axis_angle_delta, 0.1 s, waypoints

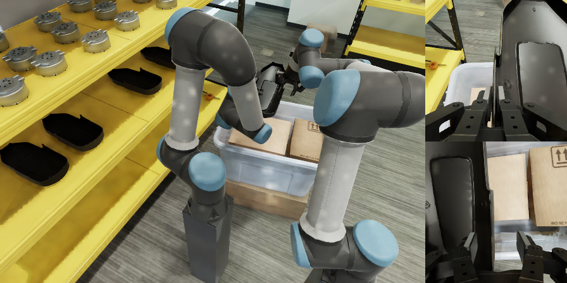R 534 166 196, 21 20 -96, 14 -98 -17, 45. L 531 320 145, 80 10 -59, 14 -99 1, 6. Camera -500 -37 952, 60 32 -73, 47 -88 0

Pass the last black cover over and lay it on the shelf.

right position: -1.3 -5.2 6.6; rotation: 0.45 0.46 -0.77 0.4; gripper: 4.5
left position: 0.0 0.0 0.1; rotation: 0.00 0.56 0.83 0.5; gripper: 0.0
